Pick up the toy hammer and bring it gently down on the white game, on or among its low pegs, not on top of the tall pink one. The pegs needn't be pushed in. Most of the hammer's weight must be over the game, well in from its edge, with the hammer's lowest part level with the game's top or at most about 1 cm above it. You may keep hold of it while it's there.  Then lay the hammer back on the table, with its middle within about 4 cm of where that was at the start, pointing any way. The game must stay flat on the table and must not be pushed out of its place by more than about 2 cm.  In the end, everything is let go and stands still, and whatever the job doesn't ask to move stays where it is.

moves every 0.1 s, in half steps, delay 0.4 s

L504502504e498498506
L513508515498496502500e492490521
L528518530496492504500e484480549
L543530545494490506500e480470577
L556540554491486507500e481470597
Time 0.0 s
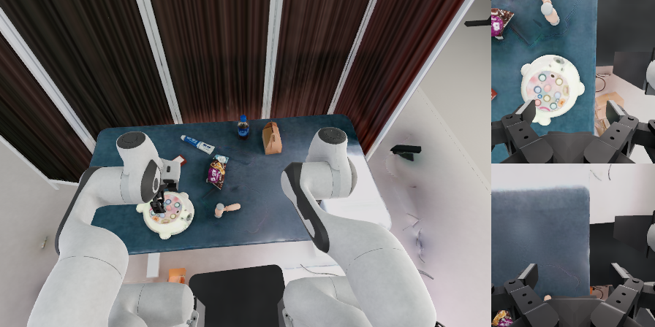C556 R552715358502600500505500400085e556632238 L427716355500600501504501400085e432630238

L566550557491484509500e488472609
L578562560493484512500e499478620
L590574557495484514500e513488625
L597582549497484516500e527498626
L599586540499486516500e539508619
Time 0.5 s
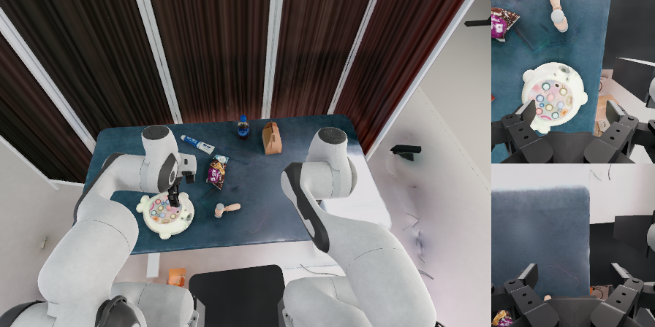C556 R552715358502600500505500400085e556632238 L440725365495600494515495401085e430626255

L598588529499486514500e550518608
L591588519501488514500e555524594
L581582512503490514500e556528578
L568570503503492512500e552528558
L550552500503494508500e541522539
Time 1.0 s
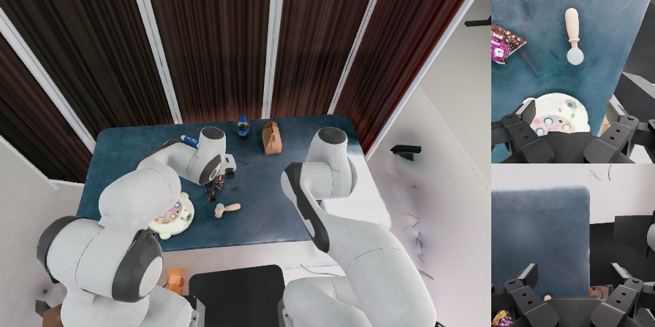C556 R552715358502600500505500400085e556632238 L466748376483598490529495404085e437625285

L524530504502496504500e522514522
L504510504e508504507
hold
hold
hold
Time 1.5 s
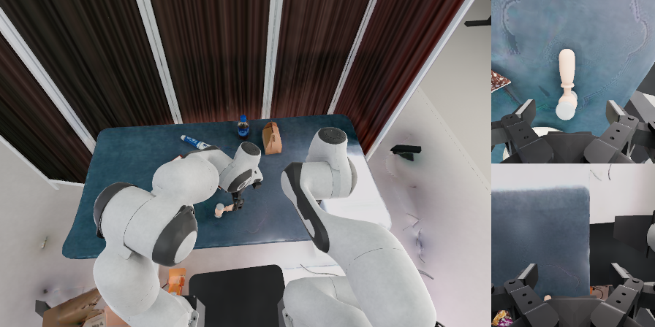C556 R552715358502600500505500400085e556632238 L482764376475596490535500406085e448631300

hold
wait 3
L500520502500500500470
L500542504500500500470
L501560508500500500474
L501560508502500500483
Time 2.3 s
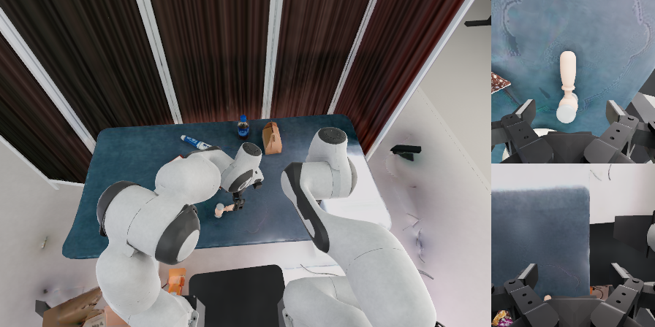C556 R552715358502600500505500400085e556632238 L482764377475596490535500406085e450632302

L501532508502500500492
L500524506
L500524504
L502532504
L502530504
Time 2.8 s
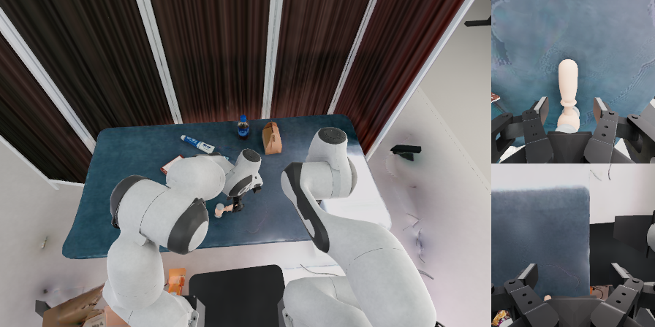C556 R552715358502600500505500400085e556632238 L482776377475596490535499406056e453636307

L502512506
L500508504
L500512502
L500518502
L500518502
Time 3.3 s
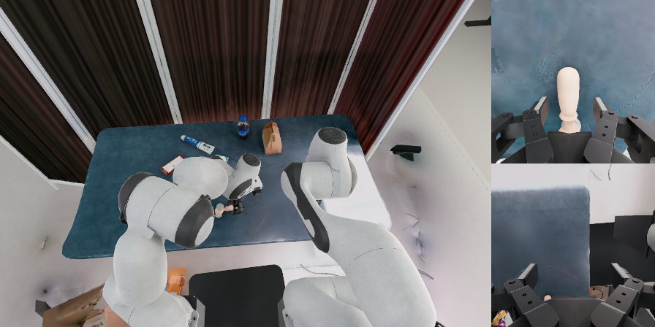C556 R552715358502600500505500400085e556632238 L482782378475596490535499406055e455638311

L500516504
L502510504
L502506504
hold
hold
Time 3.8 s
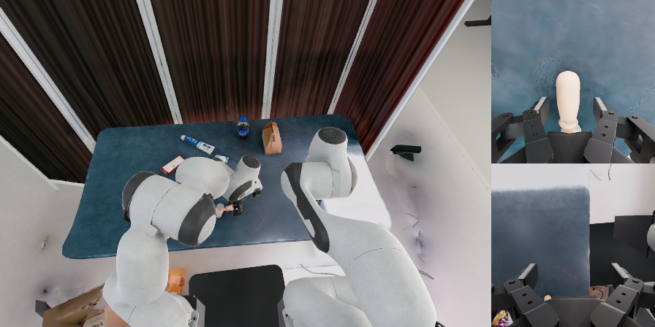C556 R552715358502600500505500400085e556632238 L482785377475596490535499406055e456640312

hold
hold
L500500500500500500460
L500500500500500500460
L500500500500500500460
L500500500500500500460
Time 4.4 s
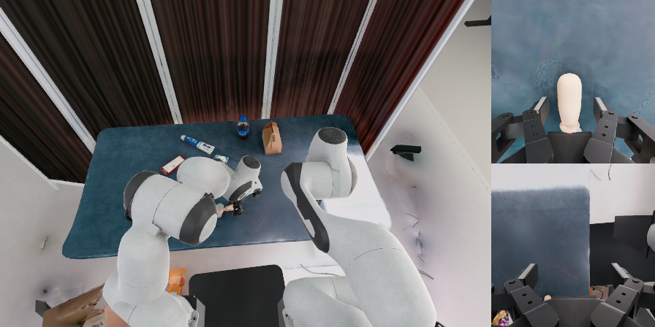C556 R552715358502600500505500400085e556632238 L482786378475596490535500406055e456640313

L500498500500500500467
L500498500500500500474
L500498500500500500474
L500498500500500500474
L500474500
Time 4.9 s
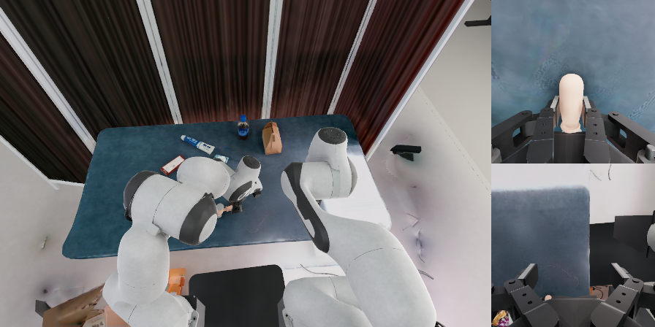C556 R552715358502600500505500400085e556632238 L482786378475596490535500406026e456640312

L500452500
L494416498500498498490
L488402497502496494490
L468408498503496492490
L452424498503496492490
L444456500501496492490
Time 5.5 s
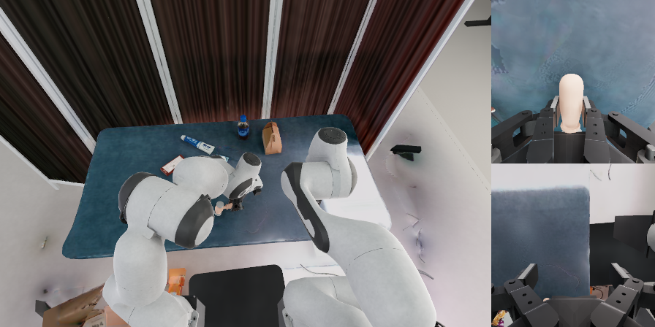C556 R552715358502600500505500400085e556632238 L482776379475596491536501407026e452636308

L444472502501496492490
L442488502503496492490
L440492504503496492490
L438498501503496492490
L440500504503496492490
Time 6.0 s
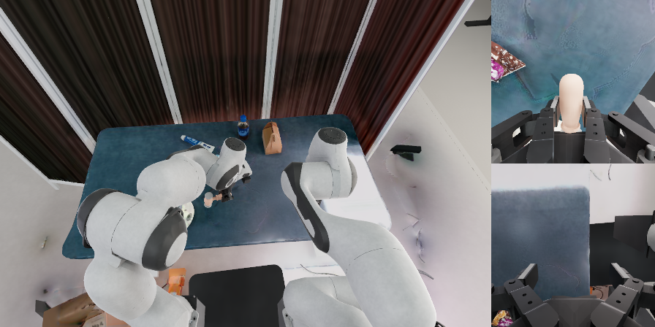C556 R552715358502600500505500400085e556632238 L470758379481598492540501408026e442628295

L440502504503498492490
L438502503503498492490
L439500505505496492490
L440500504505496492490
L440500502503496492490
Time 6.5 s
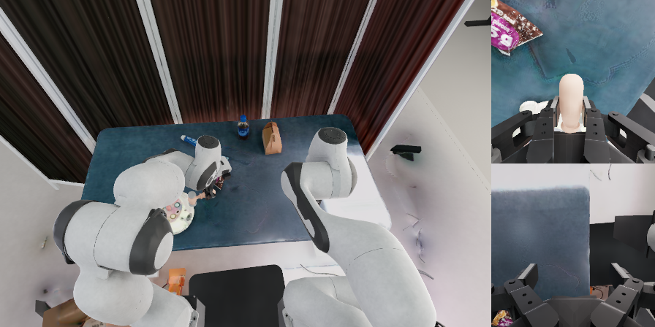C556 R552715358502600500505500400085e556632238 L453757381487599494544501410026e436626291

L439500505503496492490
L439500507503498492490
L444502504503498492490
L466502501
L474502502502498496490
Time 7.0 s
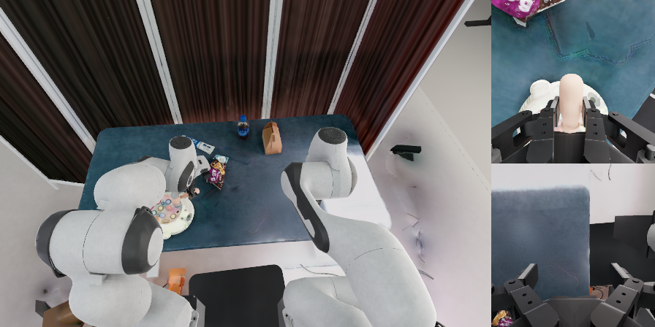C556 R552715358502600500505500400085e556632238 L435757382493600497548501412026e431625288

L476504504
L464504503502498496490
L472504502
L486508503502500496490
L492510503
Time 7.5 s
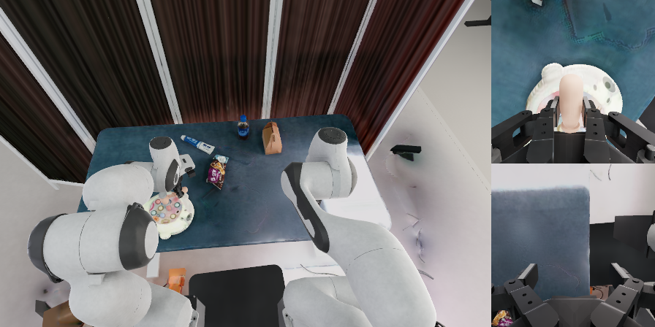C556 R552715358502600500505500400085e556632238 L424758383497600499550500413026e429625289

L486512503
L486510501
L490508503500500498490
L490508503
L490508503
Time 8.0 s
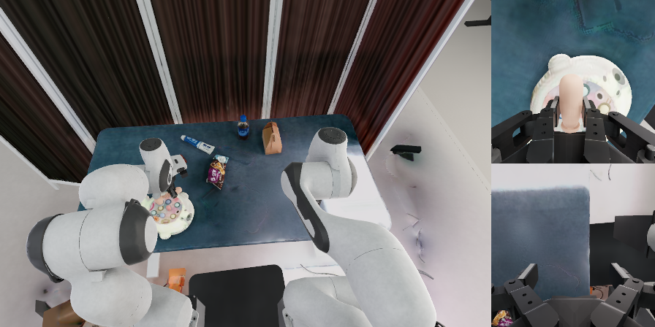C556 R552715358502600500505500400085e556632238 L419759383498600500550500414026e428626290

L496504502
hold
hold
hold
L502512502
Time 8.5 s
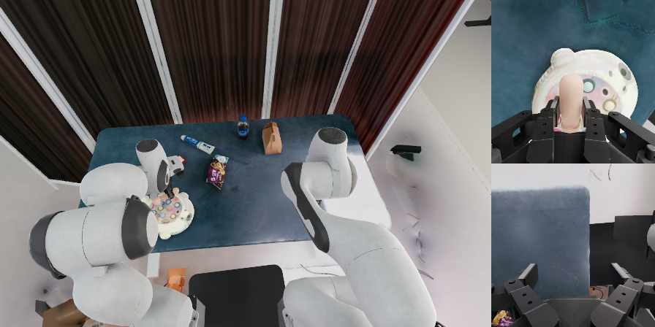C556 R552715358502600500505500400085e556632238 L416761384499600499551500414026e428626292

L500522504
L500526504
L500518504
L502512502
L500512502
L500516500
L502516500
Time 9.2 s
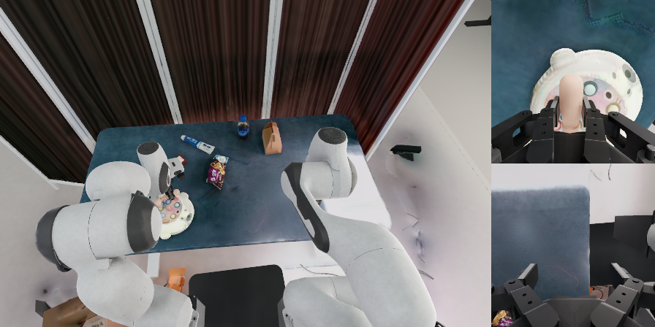C556 R552715358502600500505500400085e556632238 L416765384499600500550500414026e429627295

L502510500
L500504502
hold
hold
hold
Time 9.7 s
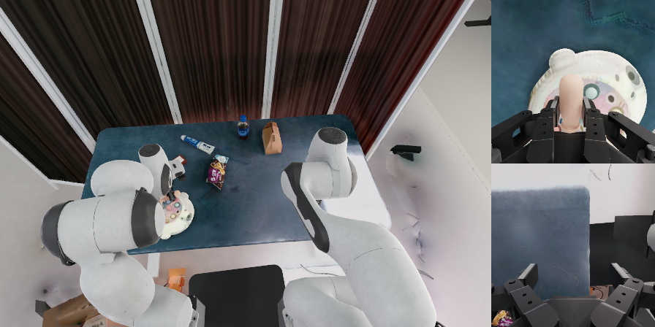C556 R552715358502600500505500400085e556632238 L416768384499600500550500414026e430628298

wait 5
L504472498
L508442499
L533436494
L553452492498502504490
L541488493
L542498495498502506490
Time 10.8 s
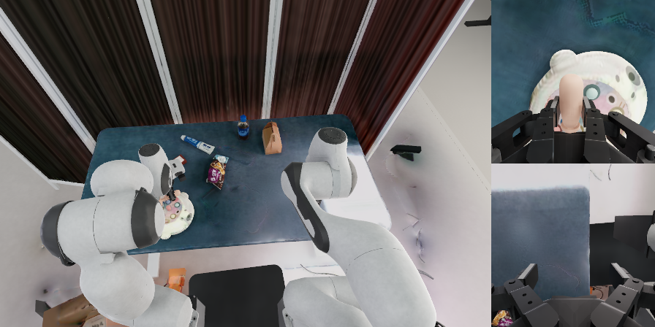C556 R552715358502600500505500400085e556632238 L417764385500600500550500414026e430628296

L545498491496502506490
L571496491495504508490
L577496492497504510490
L565498493497504510490
L563500493495504508490
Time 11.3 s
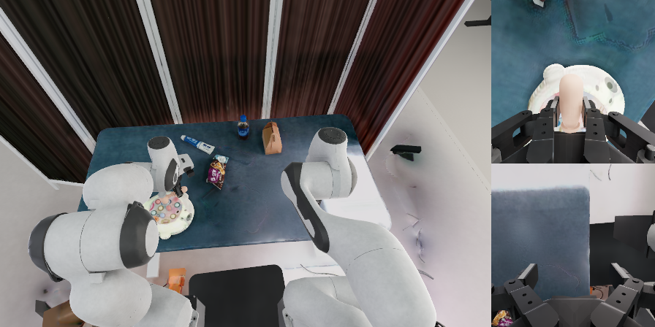C556 R552715358502600500505500400085e556632238 L429758383497600498548500412026e430626289

L567498495495504508490
L567498495497504508490
L565498493497504508490
L563498493495504508490
L565500495495502510490
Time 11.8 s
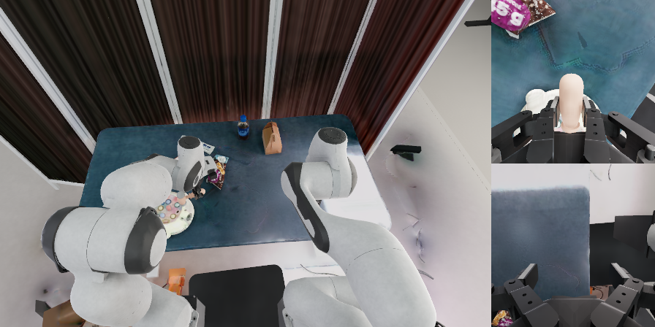C556 R552715358502600500505500400085e556632238 L449758381490599495544500410026e434626290

L567502495497502510490
L565512495497504510490
L561520495497504508490
L550534498497504508490
L544544497497504508490
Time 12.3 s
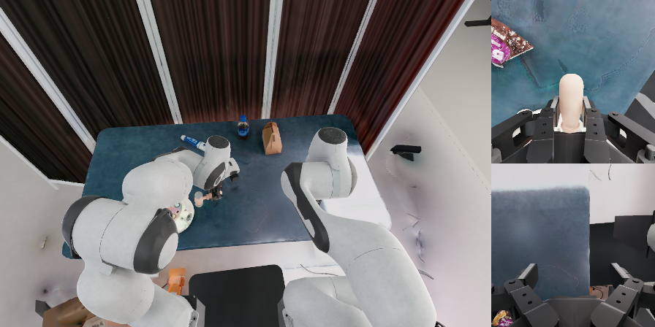C556 R552715358502600500505500400085e556632238 L467758379483598492540500408026e441628294

L530556498497504508490
L522560502500504506490
L508538503
L502528504
L500524504
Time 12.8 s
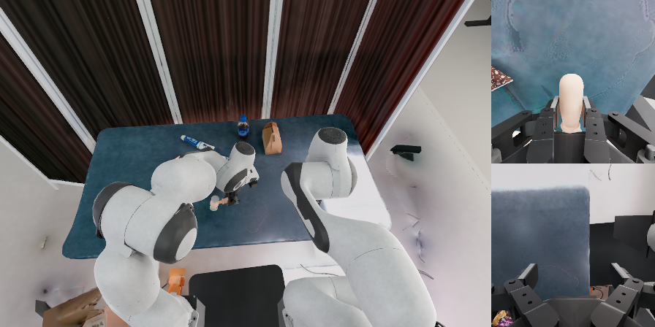C556 R552715358502600500505500400085e556632238 L480768377477597490536499407026e448632302

L500536502
L500534502
L500520502
L498510502
L498512502
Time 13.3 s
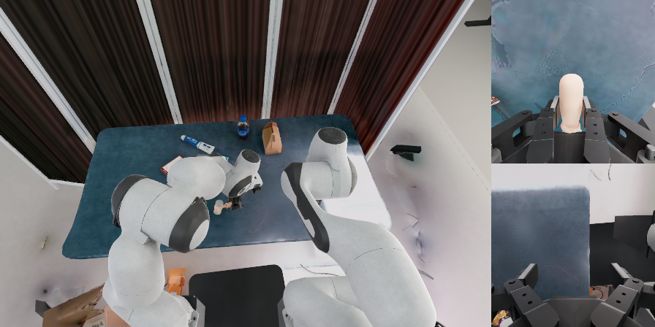C556 R552715358502600500505500400085e556632238 L482779377476596490535499406026e453636308

L498514502
L498514502
L500512502
L500510504
L500504504
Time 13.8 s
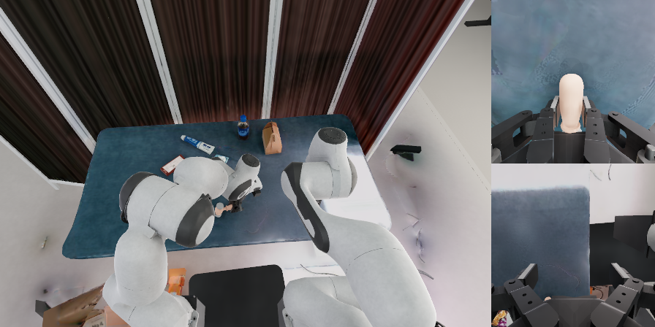C556 R552715358502600500505500400085e556632238 L482784377476596490535499406026e455639311

hold
hold
hold
L498500500500500502530
L498500500500500502530
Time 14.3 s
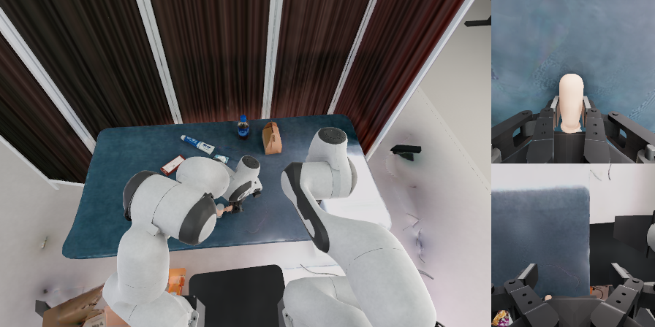C556 R552715358502600500505500400085e556632238 L482786378476596490535499406026e456640313

L500498500500500502530
L500498500500500500521
L500472500500500500512
L498448498
L500410498
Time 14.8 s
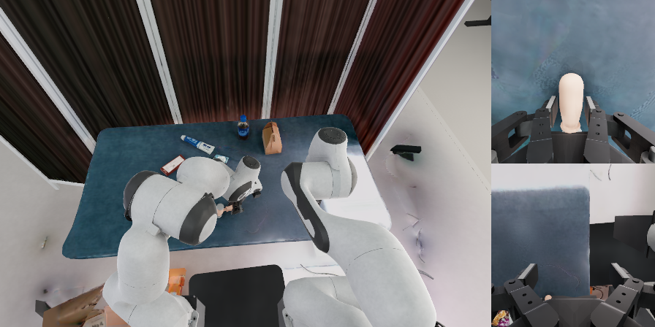C556 R552715358502600500505500400085e556632238 L482786378475596490535500406043e455639312

L500394494
L500402494
L500418496
L502464498
L502492498
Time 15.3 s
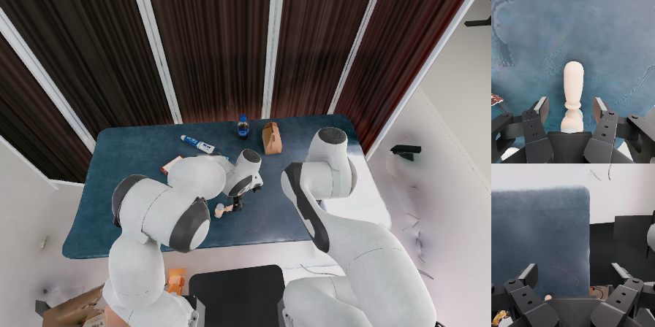C556 R552715358502600500505500400085e556632238 L482770378475596491535501406055e452635306

L502508496
L502504498
hold
hold
hold
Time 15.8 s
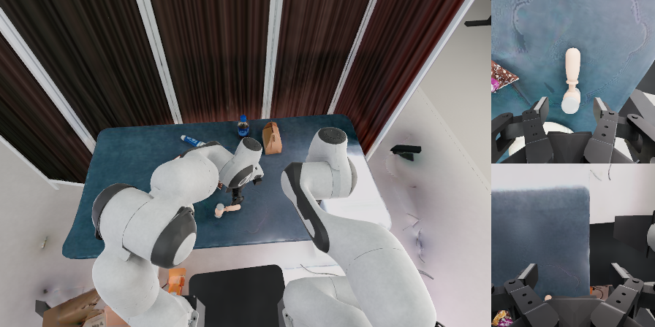C556 R552715358502600500505500400085e556632238 L481759378474596490535500406055e448630299

hold
hold
hold
hold
hold
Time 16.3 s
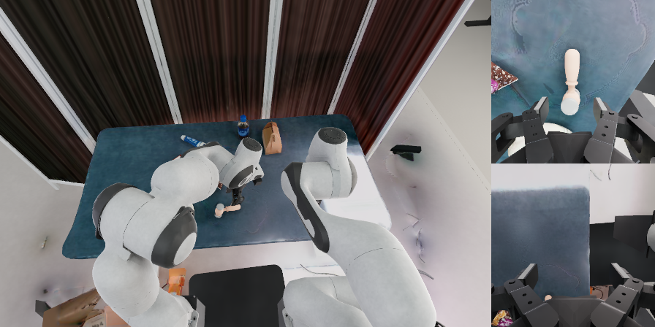C556 R552715358502600500505500400085e556632238 L482759378475596490535500406055e448630299

hold
hold
hold
hold
hold
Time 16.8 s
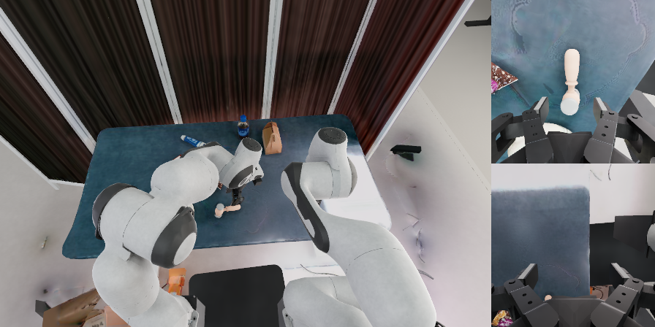C556 R552715358502600500505500400085e556632238 L482759378475596490535500406055e448630299

done
